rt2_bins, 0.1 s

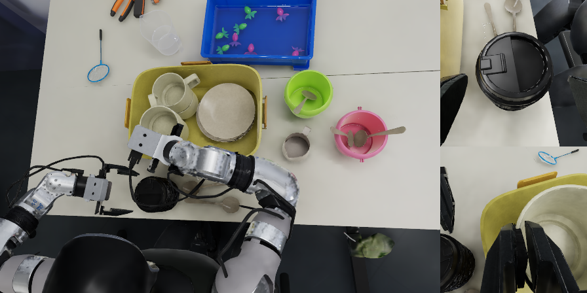R 276 87 204, 33 76 -56, 93 -36 7, 10. L 159 158 136, -10 -77 -62, -99 12 1, 83. Camera 149 -200 874, 16 18 -97, 1 -98 -18

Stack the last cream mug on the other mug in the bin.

0 129 135 120 123 134 140 255 128 128 128 128 128 128 0
